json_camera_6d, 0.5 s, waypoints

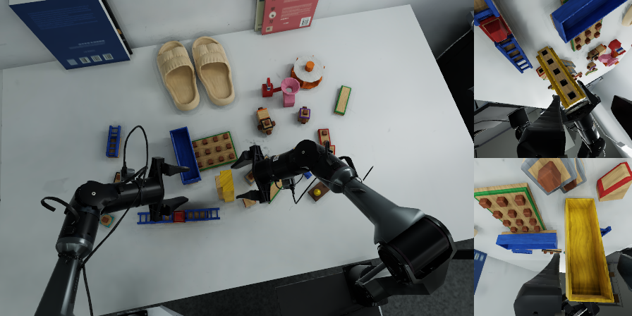R 6 60 828, -70 31 64, 16 95 -28, 73. L -128 62 768, 68 -9 73, 8 -98 -20, 67. Camera 930, 0 -29 -96
{"right": {"position": [0.006, 0.060, 0.828], "rotation": [0.696, 0.095, 0.711, 0.161, 0.945, -0.283], "gripper": 0.073}, "left": {"position": [-0.128, 0.062, 0.768], "rotation": [-0.732, -0.197, 0.653, 0.082, -0.976, -0.203], "gripper": 0.067}}

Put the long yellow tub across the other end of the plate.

{"right": {"position": [-0.015, 0.075, 0.864], "rotation": [0.696, 0.105, 0.710, 0.161, 0.941, -0.296], "gripper": 0.074}, "left": {"position": [-0.128, 0.062, 0.768], "rotation": [-0.732, -0.196, 0.653, 0.081, -0.976, -0.202], "gripper": 0.068}}
